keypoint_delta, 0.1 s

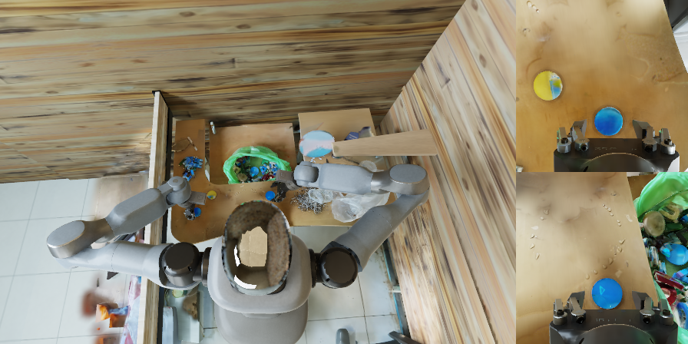R 45 1229 406, -43 90 3, 6 0 100, 67. L -309 1231 325, 0 100 0, -14 0 -99, 67. Camera 1258, -1 92 39, 100 2 0

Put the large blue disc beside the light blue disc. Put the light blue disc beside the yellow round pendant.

R499505499499500503499501494 L499505500501500505500500496
